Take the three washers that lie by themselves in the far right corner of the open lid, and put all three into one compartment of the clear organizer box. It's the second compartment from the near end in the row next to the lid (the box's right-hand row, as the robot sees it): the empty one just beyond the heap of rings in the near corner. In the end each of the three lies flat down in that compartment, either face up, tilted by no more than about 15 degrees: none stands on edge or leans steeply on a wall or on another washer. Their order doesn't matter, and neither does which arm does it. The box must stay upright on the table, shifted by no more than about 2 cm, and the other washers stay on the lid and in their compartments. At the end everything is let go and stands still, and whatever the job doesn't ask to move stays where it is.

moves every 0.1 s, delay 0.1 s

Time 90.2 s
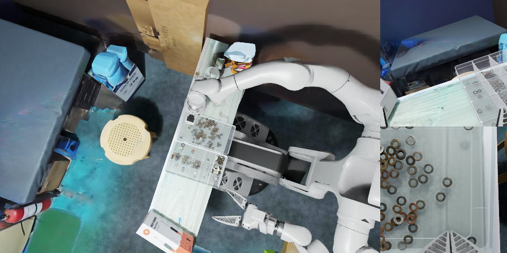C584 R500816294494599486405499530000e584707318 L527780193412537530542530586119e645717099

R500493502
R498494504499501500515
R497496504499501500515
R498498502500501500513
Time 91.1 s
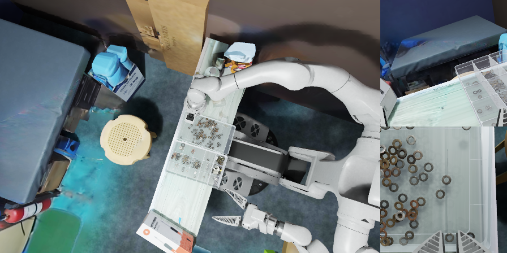C584 R500814295495599485405500530014e584706318 L527780193412537530542530586119e645717099

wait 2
R500501498
R499502498
R500503498
R500504498
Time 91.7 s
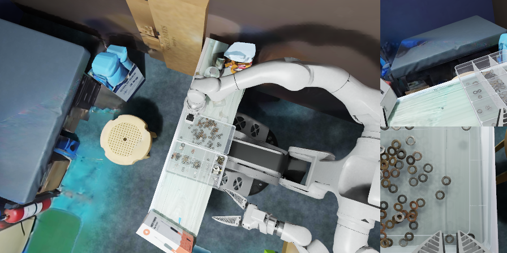C584 R500815295495599485405499530014e584707317 L527780193412537530542530586119e645717099

R500504499
R499504499
R499503500
R499502499
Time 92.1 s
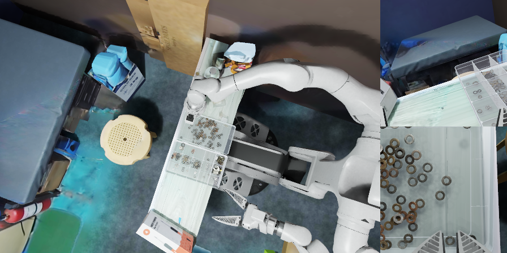C584 R500816295495599486405500531014e584707317 L527780193412537530542530586119e645717099

R500502499
R500502499
R500502499
R500502499
R500502499499500500495
R500502499499500500495
R500502499
